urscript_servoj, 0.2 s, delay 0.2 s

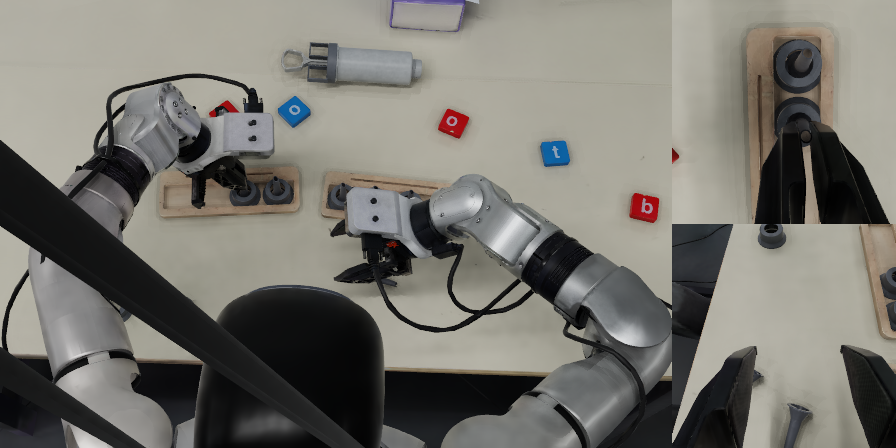R joints -72 -58 74 0 50 10 50, 269 -13 88, -11 78 -61, 99 14 0, 50. L joints -88 42 -97 48 -48 9 -65, 373 117 47, 3 -42 -91, -99 -10 2, 6. Camera -77 -31 955, 40 3 -91, 7 -100 0
servoj([-1.2548, -1.0098, 1.2958, 0.0070, 0.8807, 0.1692, 0.8698]) # right
rq_move(102) # right
servoj([-1.5330, 0.7347, -1.6862, 0.8371, -0.8328, 0.1491, -1.1258]) # left
rq_move(236) # left

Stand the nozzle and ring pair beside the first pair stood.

servoj([-1.3206, -1.0081, 1.3352, -0.0570, 0.8791, 0.3404, 0.7992]) # right
rq_move(154) # right
servoj([-1.5477, 0.7521, -1.6853, 0.8094, -0.8345, 0.1643, -1.1302]) # left
rq_move(124) # left
